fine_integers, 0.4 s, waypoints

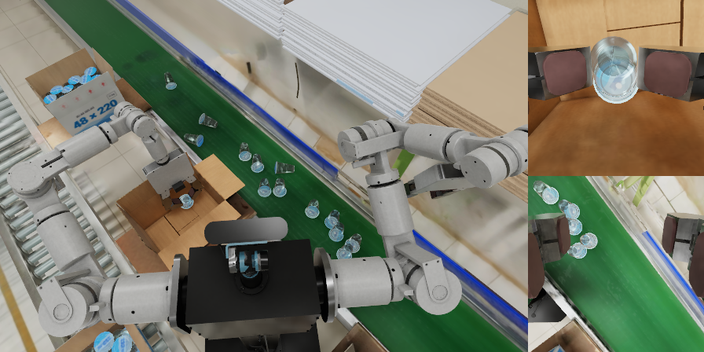R 260 -511 439, 30 -1 -95, -3 -100 0, 101. L 456 270 138, -4 -8 -100, -50 86 -5, 8. Camera -196 -26 1313, 54 -2 -84, -7 -100 -2
26045,-51066,43943,30963,-459,4825,10100,45617,26958,13843,7954,-29718,1011,766

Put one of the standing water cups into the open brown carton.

26032,-51093,43934,30969,-480,4826,10100,45579,26706,11116,7427,-29818,861,53
